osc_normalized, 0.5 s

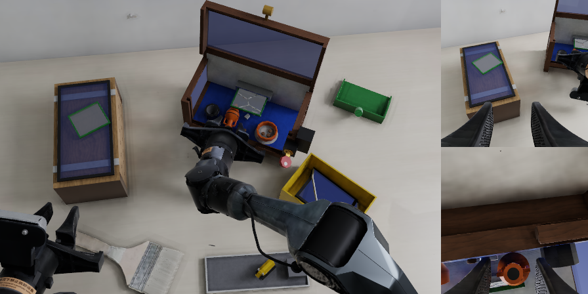R 486 -45 64, 80 -28 -54, 42 89 16, 37. L 258 227 281, 85 -23 -47, -28 -96 -3, 32. Camera 4 33 950, 44 -6 -89, -13 -99 0

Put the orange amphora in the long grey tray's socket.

[-0.001, -0.002, 0.001, 0.000, 0.000, 0.000, 0.25, 0.000, 0.000, 0.000, 0.000, 0.000, 0.000, 0.35]
